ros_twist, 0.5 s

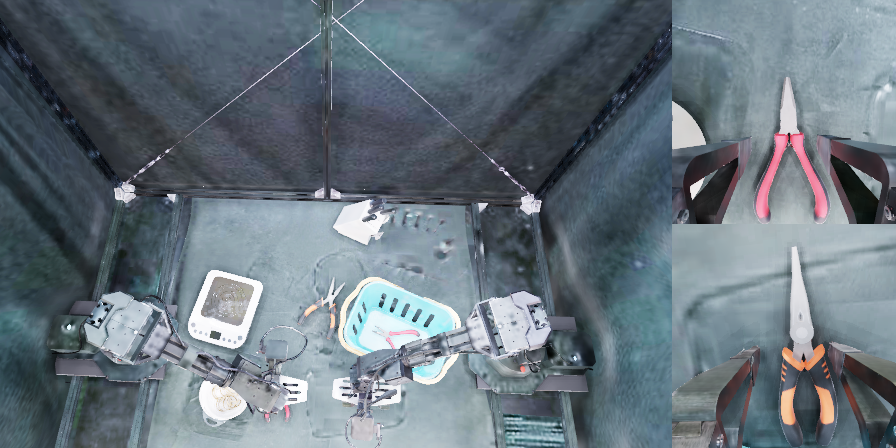R -136 -115 19, -24 -9 -97, 5 99 -10, 52. L -111 107 20, 19 4 -98, 1 -100 -4, 51. Camera -241 -26 1255, 43 0 -90, 3 -100 1

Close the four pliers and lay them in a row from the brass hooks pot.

right_twist: {linear: {x: 0.036, y: -0.017, z: 0.207}, angular: {x: -0.05, y: -0.09, z: -0.44}}
right_gripper: {position: 0.052}
left_twist: {linear: {x: 0.179, y: -0.049, z: 0.075}, angular: {x: 0.10, y: 0.17, z: -0.67}}
left_gripper: {position: 0.052}
